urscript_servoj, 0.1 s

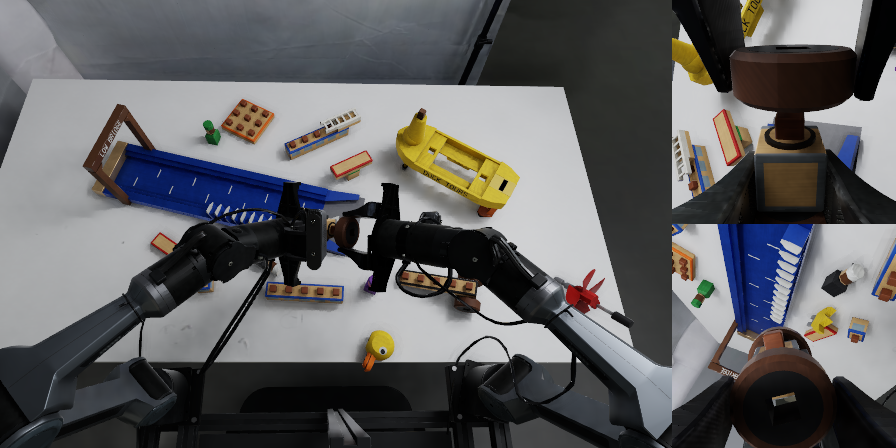R joints 53 72 -49 40 32 96, 235 -38 232, 36 69 -63, -92 13 -38, 51. L joints -47 77 -56 -18 28 70, 252 12 208, 42 -60 -68, -84 1 -53, 31. Camera -6 2 851, 38 -2 -92, -1 -100 2
servoj([0.9186, 1.2620, -0.8498, 0.7059, 0.5599, 1.6721]) # right
rq_move(124) # right
servoj([-0.8241, 1.3526, -0.9705, -0.3089, 0.4843, 1.2209]) # left
rq_move(176) # left

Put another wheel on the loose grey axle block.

servoj([0.9272, 1.2765, -0.8500, 0.7115, 0.5374, 1.6769]) # right
rq_move(229) # right
rq_move(255) # left
